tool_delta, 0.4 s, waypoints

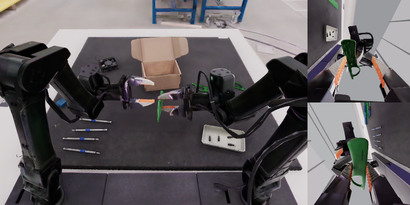R 30 437 460, -99 10 8, 7 94 -32, 31. L -19 421 490, 100 -4 -8, -2 -98 21, 60. Camera 623, 0 69 73, 100 1 0

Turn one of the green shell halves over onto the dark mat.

R493483501507498489469 L502497500501500498501
